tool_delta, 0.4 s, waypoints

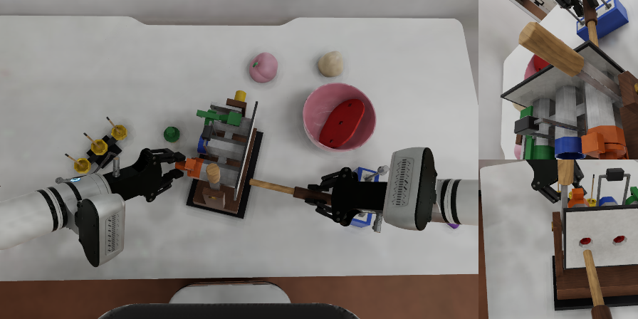R 146 624 114, -69 71 16, 23 0 97, 17. L -93 632 165, 67 59 45, -16 70 -69, 27. Camera 782, 3 96 27, 100 -3 0

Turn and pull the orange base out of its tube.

R500500500500500500483 L504498510501500500473
